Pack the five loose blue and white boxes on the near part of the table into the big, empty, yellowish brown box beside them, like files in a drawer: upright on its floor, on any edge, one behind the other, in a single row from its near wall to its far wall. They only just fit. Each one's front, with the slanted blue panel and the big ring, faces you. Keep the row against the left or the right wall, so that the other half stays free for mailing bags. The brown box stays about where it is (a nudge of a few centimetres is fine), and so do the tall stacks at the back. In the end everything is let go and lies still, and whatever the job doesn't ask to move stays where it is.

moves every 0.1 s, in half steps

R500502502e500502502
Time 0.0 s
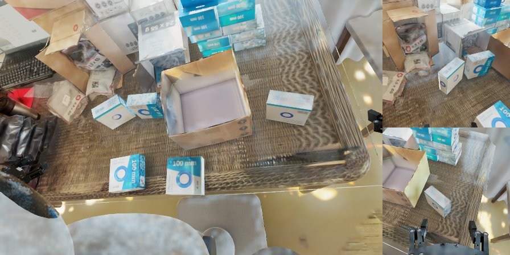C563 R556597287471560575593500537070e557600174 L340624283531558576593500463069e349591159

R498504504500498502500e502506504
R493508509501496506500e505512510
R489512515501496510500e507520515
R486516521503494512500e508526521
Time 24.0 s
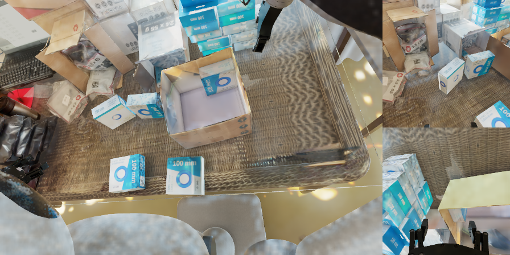C563 R513612351475592529477524406069e559555258 L340624283531558576593500463069e349591159

R611458471511524537500e582566411
R603466467511522535500e568568411
R597472466511520531500e553568418
R583480465510518527500e538562427
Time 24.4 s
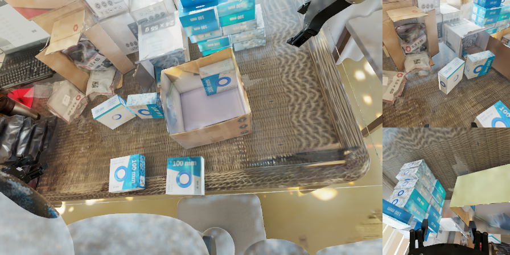C563 R533606344460582540459523412069e571568242 L340624283531558576593500463069e349591159

R569486468508514523500e527552438
R550492474507510517500e518540455
R531494485503506508500e508526473
R513498493e503510488
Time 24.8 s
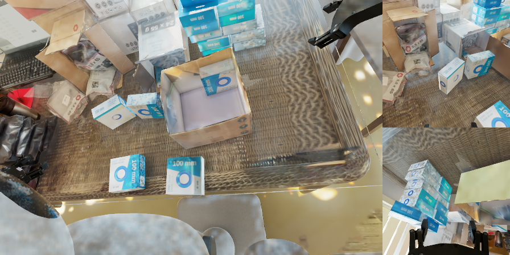C563 R542604340455577546452522415069e575575234 L340624283531558576593500463069e349591159

R504502498
R502504498
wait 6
L500500502e500502502
L503502506502502496500e498510504
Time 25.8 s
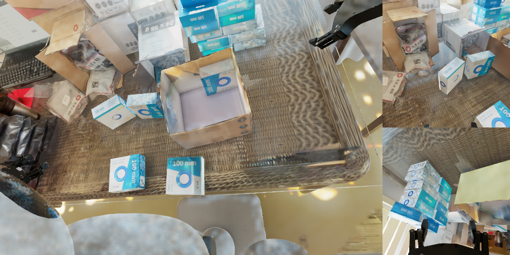C563 R542604340455577546451522415069e575575233 L341624283531557576593499462069e348592160

L507504513505502492500e493520509
L510506521507504487500e491530513
L516508527511506485500e488538519
L521510534514508481500e486546525
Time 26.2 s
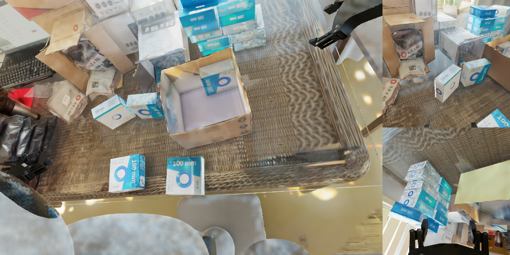C563 R542604340455577546451522415069e575575233 L343626287539549578591493459069e346598163

L527512540512510479500e483552533
L532512547514512477500e478556542
L540512554516514477500e478558548
L545514556514516477500e477558556
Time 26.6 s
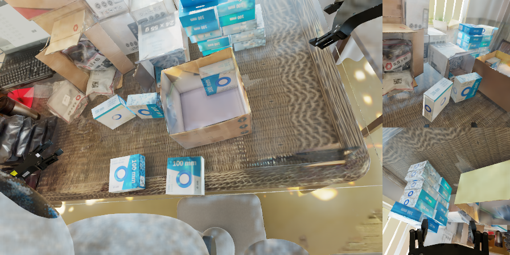C563 R542604340455577546451522415069e575575233 L350629296552535578585483450069e343608171

L551512561514520477500e474556566
L557510563514522479500e474552574
L563510564511524483500e475546578
L567508562511526487500e475538584
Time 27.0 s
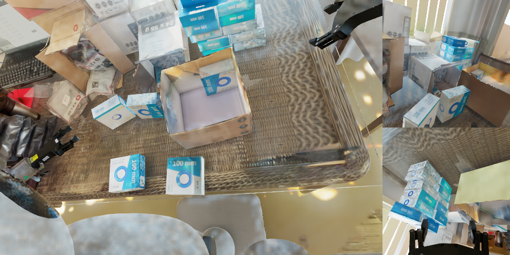C563 R542604340455577546451522415069e575575233 L362632308568520571573477436069e338618185

L567508562511526491500e475530586
L565510558509526493500e474520588
L562510553508526497500e476510588
L556510551508526503500e476502588
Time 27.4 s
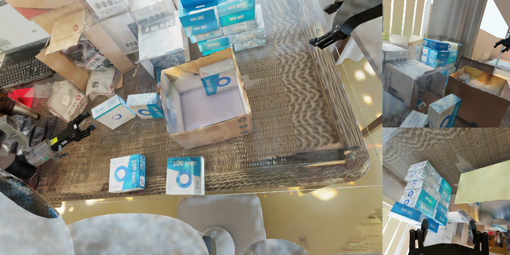C563 R542604340455577546451522415069e575575233 L375635319581513558559478423069e333622202

L546512546505524506500e477492586
L535514541505522510500e477482580
L523516538505520514500e480476575
L509516535505518516500e480470569
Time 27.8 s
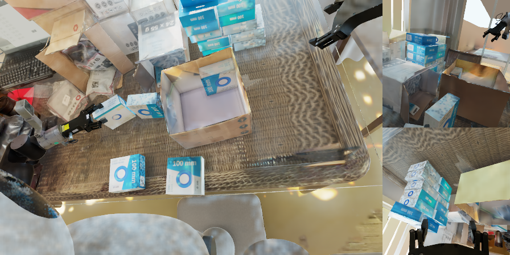C563 R542604340455577546451522415069e575575233 L382638326587518545548484414069e329618218

L495516532502514518500e483464561
L481516529502510520500e484460551
L472514524502508520500e484460543
L462514521502506520500e487458537
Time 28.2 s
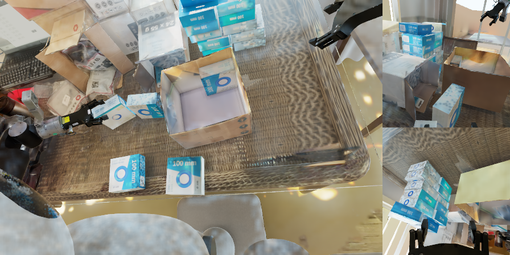C563 R542604340455577546451522415069e575575233 L378642331587529539543491410069e325611228

L454512518502504520500e487460531
L450508516500504520500e490462525
L449504514500502518500e490466521
L451500512501500514500e493470513
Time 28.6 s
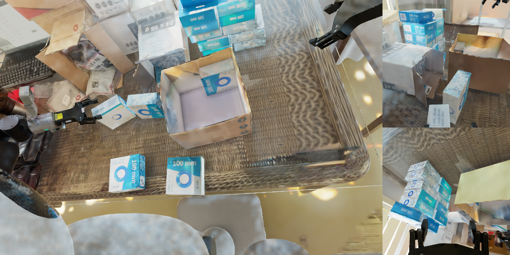C563 R542604340455577546451522415069e575575233 L369644334584540537542497409069e323604232

L453502508501498512500e493474507
L461500505501498510500e494478505
L472500504501498508500e496484504
L484498503e498492502
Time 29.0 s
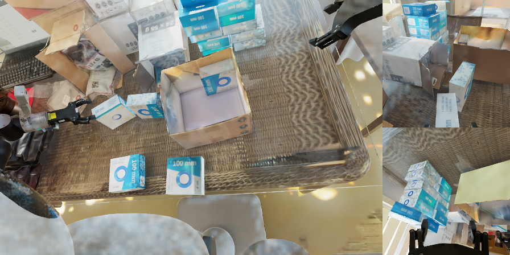C563 R542604340455577546451522415069e575575233 L362645335581545538543500410069e322600233

L492498501e500496502
hold
hold
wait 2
L498512500
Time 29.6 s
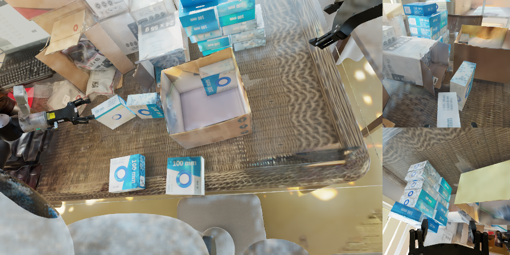C563 R542604340455577546451522415069e575575233 L362645335581545538543500410069e322600233

L496524500
L498532500
L498534498
L500534498
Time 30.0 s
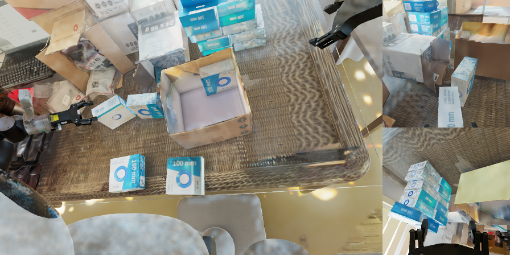C563 R542604340455577546451522415069e575575233 L360650335581545539543501410069e323602234

L500532498500500502500
L500524498e501498508
L498522500e501496508
L496520500
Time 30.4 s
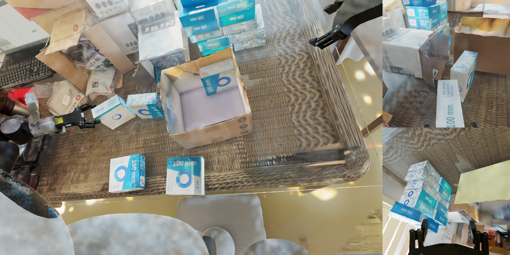C563 R542604340455577546451522415069e575575233 L360654335580545538543501410069e324602235

L500512502
L502504500498500500460
L502502500498500500460
L502500500500500500460
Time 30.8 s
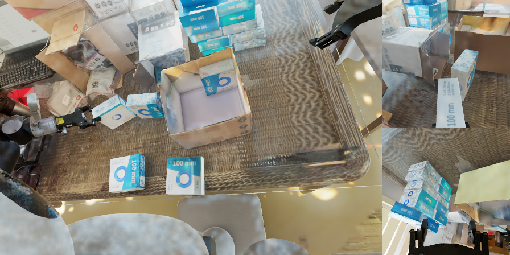C563 R542604340455577546451522415069e575575233 L360656335580546538543500410045e324603236

L502502500500500500460
L502502500500500500460
L500502500500500500460
hold
L500490500
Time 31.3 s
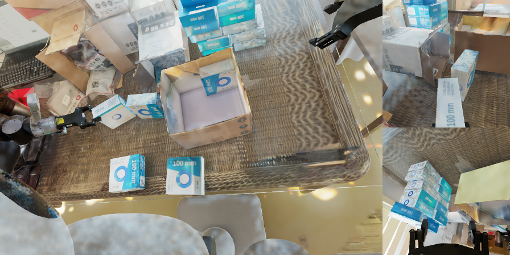C563 R542604340455577546451522415069e575575233 L360656335580546538543500410045e324602236

L500478500
L500472500
L500466504
L500464504
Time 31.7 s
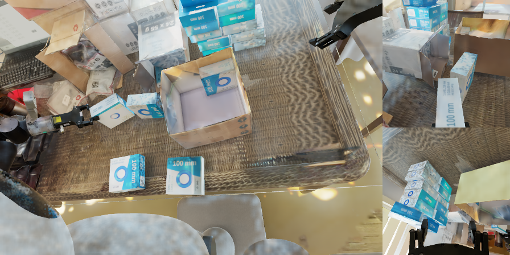C563 R542604340455577546451522415069e575575233 L360653334580546538543500410045e323601235

L498462502
L498470502
L498482502e496484502
L500490502e498486504
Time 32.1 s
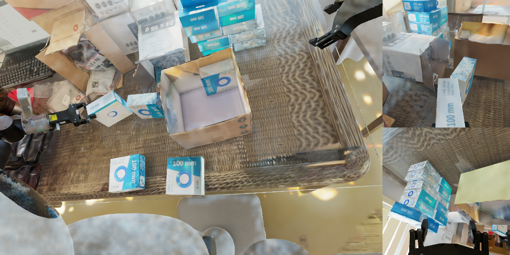C563 R542604340455577546451522415069e575575233 L360648334580546538543500410045e322599234

L498494502
L500492504
L500492502
L500494502
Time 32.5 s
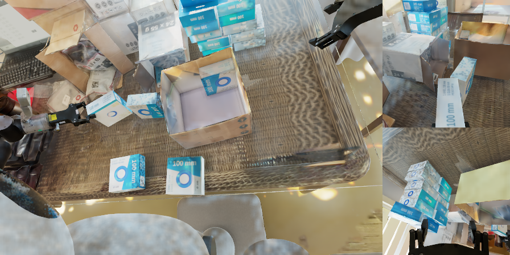C563 R542604340455577546451522415069e575575233 L360648335580546538543500410045e322597234

L500496502
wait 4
L500492504506502504490e498494500
L503474510517506517490e495478494
L509450515531512533490e487458485
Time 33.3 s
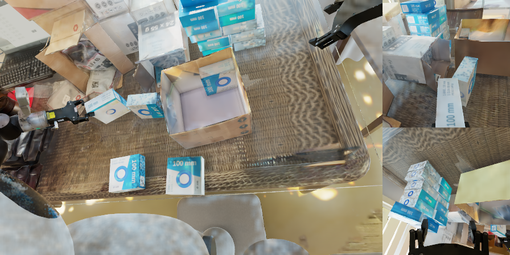C563 R542604340455577546451522415069e575575233 L361644336577549540540512409045e321595233

L517424515547516542490e484444471
L523406508557518543490e484440456
L535396495561520539490e487444445
L544398480558520531490e491454439
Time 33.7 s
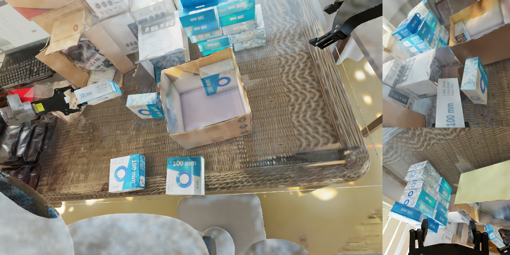C563 R542604340455577546451522415069e575575233 L367626338568552552519556419045e319584225

L549408468552518523490e495468439
L545430466541514514490e498480448
L530458474523510508490e499490466
L513486487510504503490e501498486
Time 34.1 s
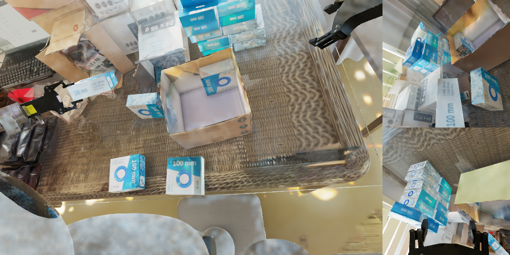C563 R542604340455577546451522415069e575575233 L374613332569544558507575434045e318580217

L502498498
hold
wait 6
L502500502e500500504
L509498509504504504490e499504510
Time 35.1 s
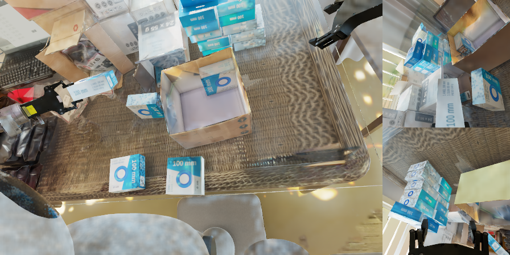C563 R542604340455577546451522415069e575575233 L375614333569544558506576435045e318580217

L518498520509506507490e500506522
L532494529515508507490e501508534
L545492536519512512490e502508544
L559488543523516514490e505508557
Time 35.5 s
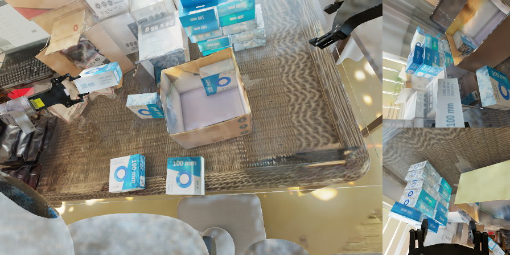C563 R542604340455577546451522415069e575575233 L381613339569542558496583445045e318581224

L572478548527520514490e508504565
L584472549533522519490e512500573
L598466547538526521490e517496578
L613462540540530522490e523488582
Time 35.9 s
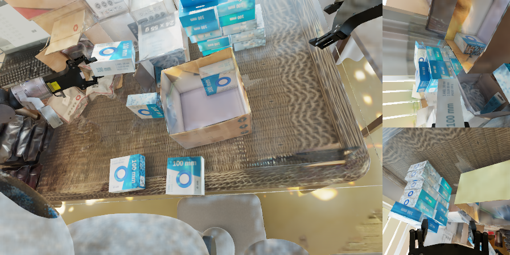C563 R542604340455577546451522415069e575575233 L398608349573538557476592469045e321581238

L624458533542534524490e531480587
L632454523546538528490e539472588
L639454512548542530490e545462586
L645458498549544532490e553454583
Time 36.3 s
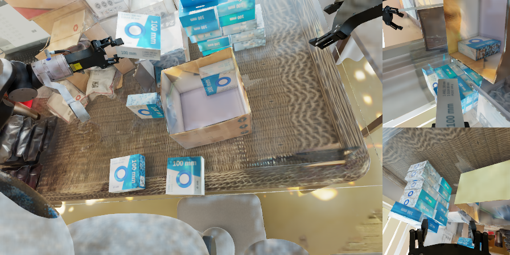C563 R542604340455577546451522415069e575575233 L424600353580536548454588510045e329575255

L644464486549546534490e560444577
L639472474549548538490e566438570
L627482465549550540490e571432560
L616494458547550542490e576428551
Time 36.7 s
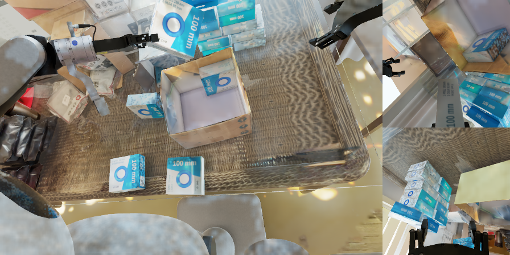C563 R542604340455577546451522415069e575575233 L451596347583545533444562555045e342563268

L600506456544548546490e579426541
L584514457542548548490e582426529
L566520461538544547490e581428519
L549526470536540547490e579432511
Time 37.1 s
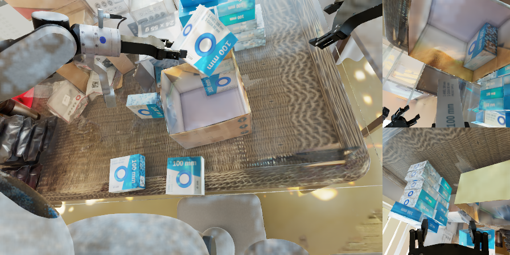C563 R542604340455577546451522415069e575575233 L465599339575562523452528583045e356550274

L532526477534536547490e576438502
L517524483530532545490e571444496
L507520491526526542490e565450492
L498518498525522538490e559458489
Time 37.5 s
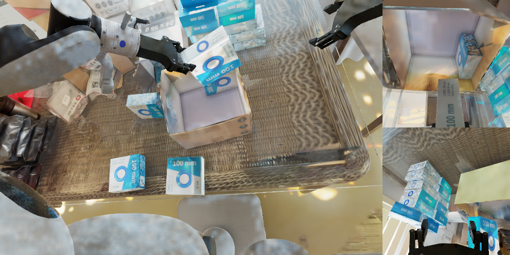C563 R542604340455577546451522415069e575575233 L468605335555580522472493596045e371538273

L496512502521518534490e549466488
L494508505516512527490e541474489
L496504506512508519490e531480491
L496502506509506511490e517488493
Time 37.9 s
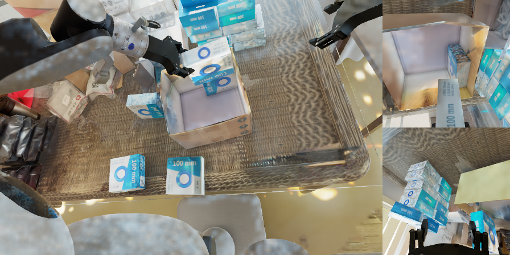C563 R542604340455577546451522415069e575575233 L467607335543586527482479596045e378533271

L500498502504502504490e506496497
hold
hold
hold
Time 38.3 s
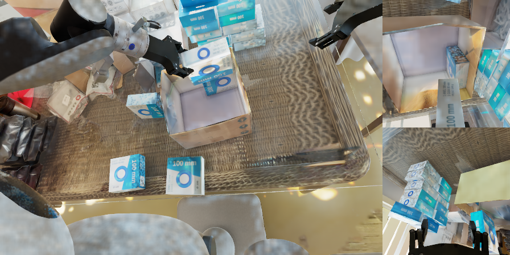C563 R542604340455577546451522415069e575575233 L467607335542587527483478596045e379533271

hold
L502512502
L502524504
L500534500
L500534502
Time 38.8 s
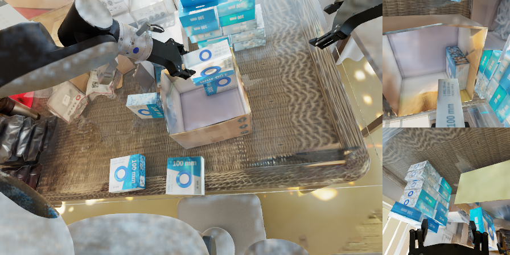C563 R542604340455577546451522415069e575575233 L467611336542586528483477596045e379535272

L500534500
L500534500
L498528500
L498528500
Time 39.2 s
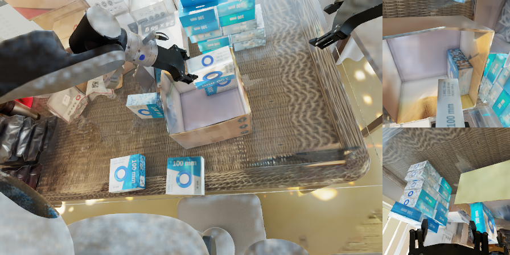C563 R542604340455577546451522415069e575575233 L467616337542586528483478596045e379537274

L500530502
L500534502
L500534500
L498534500
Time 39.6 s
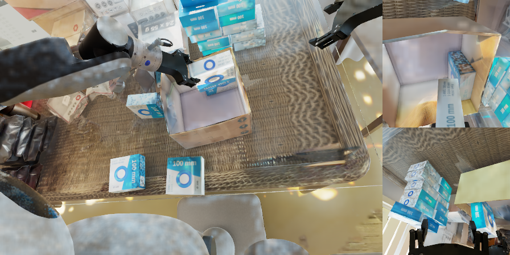C563 R542604340455577546451522415069e575575233 L468622337542586528483478596045e380539276

L498534500
L498528502e499522514
L500528502498500502490e499524516
L502530502
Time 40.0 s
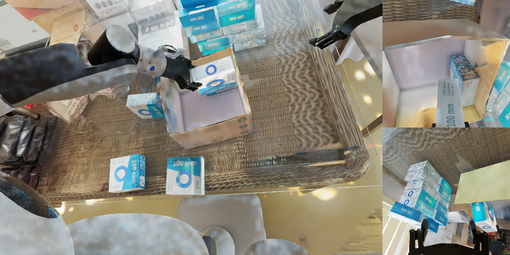C563 R542604340455577546451522415069e575575233 L468628338542587527483478596045e379543278

L500532502
L500532500
L498534502
L500534502
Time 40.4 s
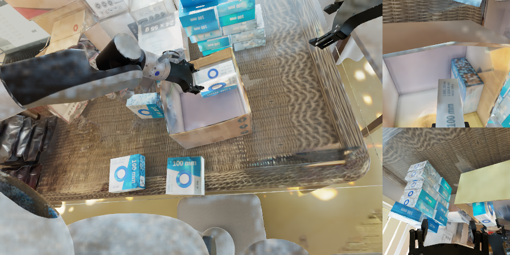C563 R542604340455577546451522415069e575575233 L468633338542587527483479596045e380546280

L500528502
L500526502
L500530502
L498534502500500502490
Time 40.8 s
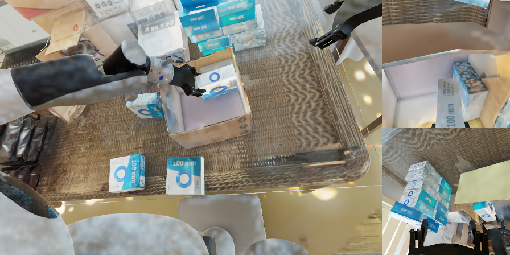C563 R542604340455577546451522415069e575575233 L468638338542587527483479596045e381549282

L498534502
L500532502e499528514
L500534502e497532514
L500526500
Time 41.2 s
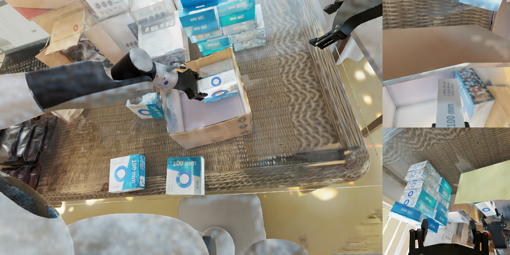C563 R542604340455577546451522415069e575575233 L468645339541587527483478596045e381553284

L501524506
L505524510
L505530510
L505530510
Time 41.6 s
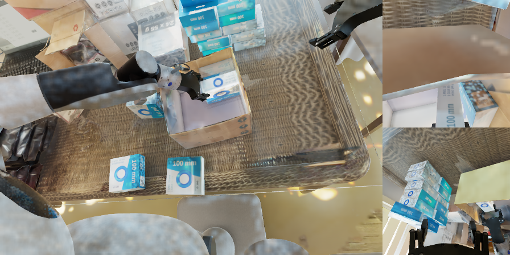C563 R542604340455577546451522415069e575575233 L469649341541587527483478596045e383556285

L503522506
L503518506e501524508
L503520512e503528508
L501522508
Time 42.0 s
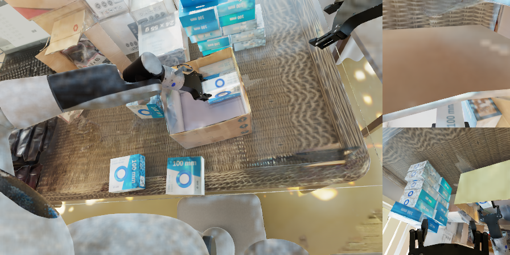C563 R542604340455577546451522415069e575575233 L470653343541587527483479596045e384560287

L500520504
L500512500500500502514
L500506500500500502508
L500502500500500502506
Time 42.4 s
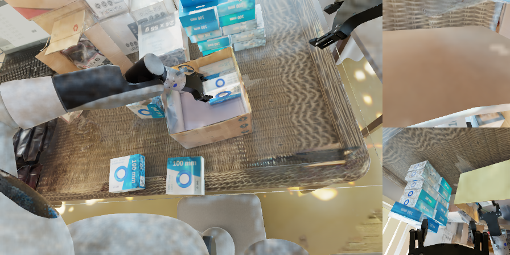C563 R542604340455577546451522415069e575575233 L470654343541587527483478596053e384562287

hold
L498502498e494508501
L498502498e492508501
L495494494
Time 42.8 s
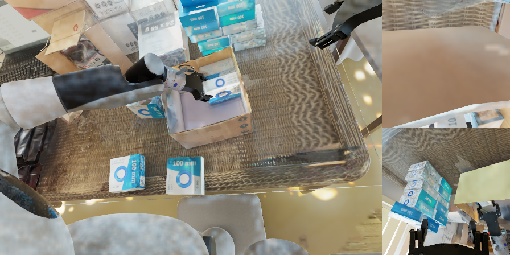C563 R542604340455577546451522415069e575575233 L470654343540587527483478596053e384562287

L489482491
L485472493
L486470495
L487472493
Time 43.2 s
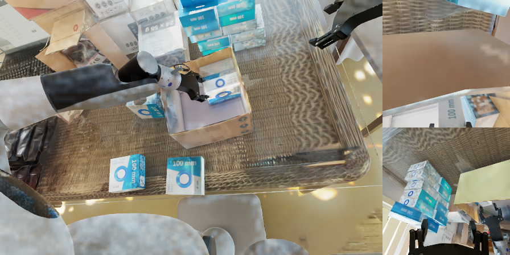C563 R542604340455577546451522415069e575575233 L468650341540588527483479596053e381559286

L489474493
L492472497
L498468500
L500466502
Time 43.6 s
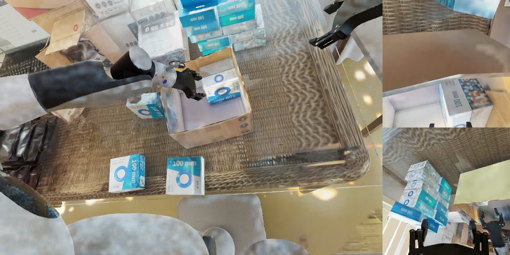C563 R542604340455577546451522415069e575575233 L466645340540588526483479596053e379556285

L500466502
L500468502
L500468502
L500472502
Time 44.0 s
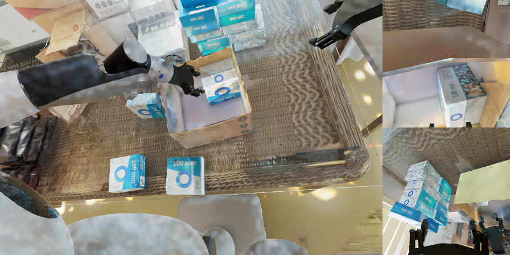C563 R542604340455577546451522415069e575575233 L467639340540588526483479596053e378553283

L498470502502500498516
L498468502500500498516
L498466502500500500511
L500474504
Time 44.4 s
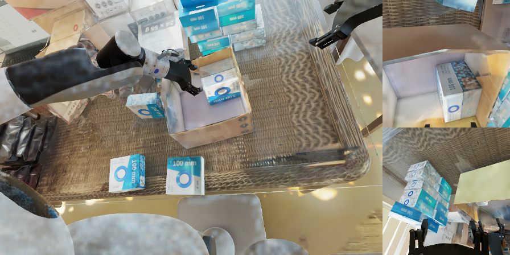C563 R542604340455577546451522415069e575575233 L466633340541587526483479596068e378550282

L500486502
hold
hold
hold
L498498502500496498500e496502500
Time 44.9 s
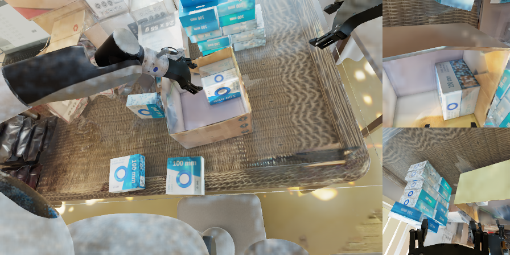C563 R542604340455577546451522415069e575575233 L466632340541587527483479596068e378550282

L490496505498490496500e486502499
L477494510497480492500e472504496
L463492513495468486500e457506492
L447494512491460485500e445506487
